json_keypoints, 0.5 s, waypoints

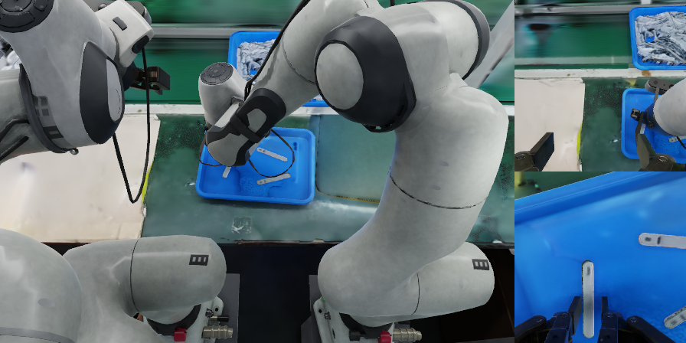R 392 106 24, -1 -2 -100, -32 -95 3, 26. L 344 258 385, 46 1 -89, 0 -100 -1, 88. Camera -119 16 923, 47 1 -88, 1 -100 -1
{"right": {"points": [394.0, 109.0, 144.4, 399.7, 127.9, 23.9, 385.1, 84.6, 25.0]}, "left": {"points": [289.7, 257.0, 492.0, 344.4, 204.3, 384.7, 344.5, 311.8, 385.8]}}

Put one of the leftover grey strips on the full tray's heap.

{"right": {"points": [393.6, 110.7, 129.7, 400.7, 132.0, 9.6, 386.0, 88.2, 9.9]}}
